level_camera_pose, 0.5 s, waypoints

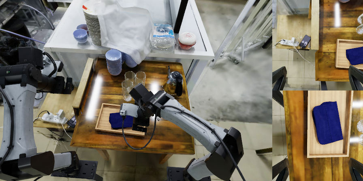R 16 676 303, -32 94 13, 8 -11 99, 97. L -316 537 386, 1 88 48, 100 0 -3, 98. Camera 852, 2 82 57, 100 -2 0
R504669326468594513508489599097 L421634346501588548600500497098

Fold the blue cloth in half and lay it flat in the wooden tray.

done
